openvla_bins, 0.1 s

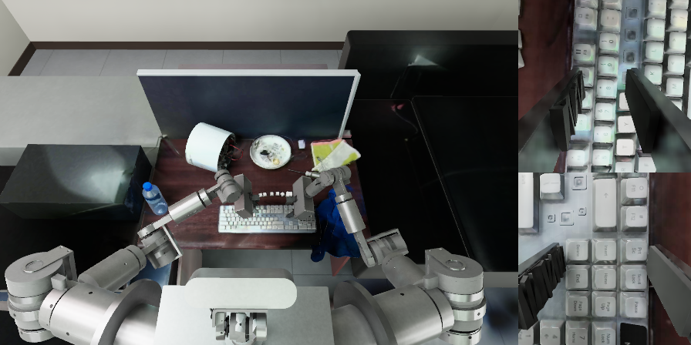R 133 167 1383, -40 49 77, 1 -84 54, 55. L -15 158 1369, 40 48 78, 6 84 -54, 28. Camera 1289, 0 -54 -84

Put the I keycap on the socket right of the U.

128 128 128 128 128 128 133 132 115 137 128 121 118 72
